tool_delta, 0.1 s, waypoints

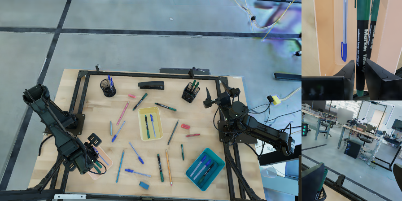R 355 836 473, -29 0 96, 91 -31 28, 80. L -310 930 138, -2 100 3, -66 1 -75, 11. Camera 1039, 1 91 42, 100 -1 0

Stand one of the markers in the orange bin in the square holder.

L501499492499502500489
